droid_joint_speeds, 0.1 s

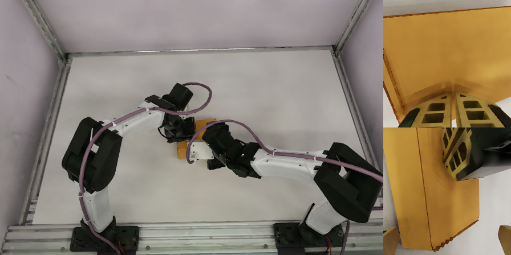R joints 53 91 46 -3 19 -53, 283 -24 79, 64 30 -70, 74 0 68, 89. L joints -33 108 74 -40 14 -39, 313 46 53, 8 -35 -93, 4 -94 35, 0. Camera -141 21 943, 49 2 -87, -1 -100 -3

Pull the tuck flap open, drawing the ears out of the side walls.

[-0.01, 0.01, 0.04, -0.03, 0.00, -0.01, 0.06, 0.00, 0.00, -0.02, 0.01, 0.01, 0.03, 1.00]
